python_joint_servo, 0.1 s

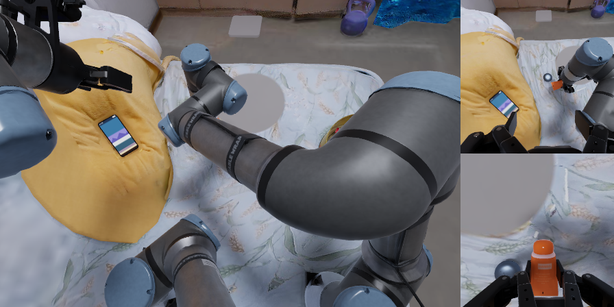R joints -40 -120 -90 -57 91 126, 526 177 97, 1 4 -100, -97 -24 -2, 40. L joints -45 -54 -110 -87 70 42, 373 305 458, 48 -2 -88, -2 -100 1, 88. Camera 86 5 809, 41 10 -91, 11 -99 -6
right.servo_j([-0.699, -2.100, -1.566, -1.003, 1.588, 2.192])
right.gripper.move(0.040)
left.servo_j([-0.783, -0.934, -1.917, -1.513, 1.219, 0.741])
left.gripper.move(0.088)

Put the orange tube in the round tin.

right.servo_j([-0.702, -2.093, -1.570, -1.005, 1.588, 2.189])
right.gripper.move(0.000)
left.servo_j([-0.790, -0.938, -1.923, -1.502, 1.221, 0.734])
